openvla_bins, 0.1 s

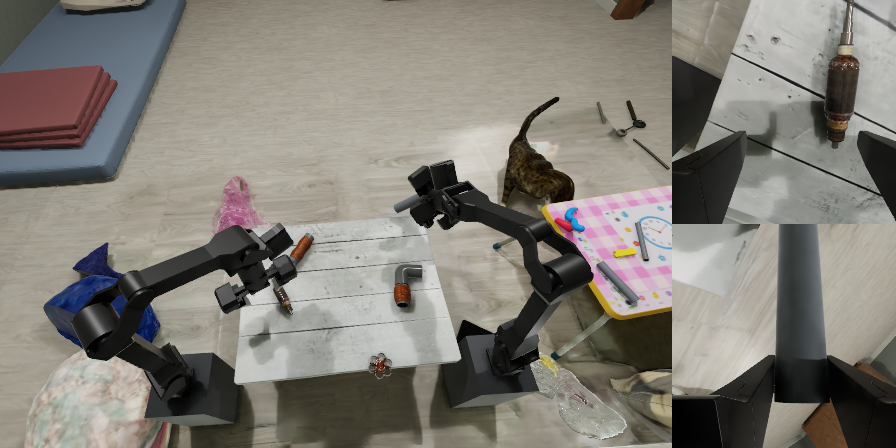R 270 -85 1008, -8 -18 98, -60 -78 -19, 26. L -184 178 850, 0 56 83, 86 -43 29, 69. Camera 902, -1 -56 -83

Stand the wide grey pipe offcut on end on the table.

104 138 120 132 124 97 0 128 128 128 128 128 128 208
